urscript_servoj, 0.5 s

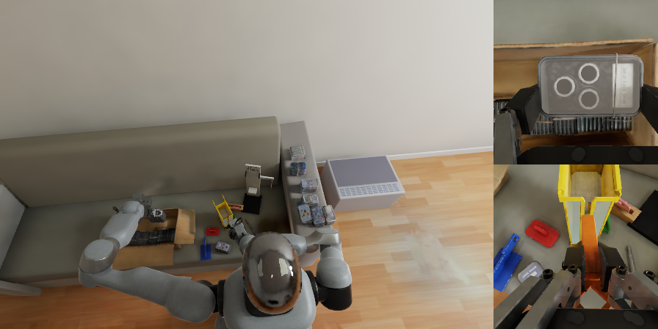R joints -24 71 -56 106 81 -22 70, 403 120 177, 61 28 -74, 41 -91 0, 14. L joints -51 -23 122 -76 -102 30 6, 509 555 205, 36 -2 -93, -6 -100 0, 84. Camera -102 50 1534, 56 -3 -83, -9 -100 -3
servoj([-0.4183, 1.2474, -0.9807, 1.8569, 1.4199, -0.3798, 1.2137]) # right
rq_move(219) # right
servoj([-0.8930, -0.4031, 2.1306, -1.3323, -1.7833, 0.5163, 0.1099]) # left
rq_move(37) # left

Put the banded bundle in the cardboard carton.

rq_move(255) # right
servoj([-0.7697, -0.4600, 2.1145, -1.2698, -1.8283, 0.4272, 0.1230]) # left
rq_move(145) # left
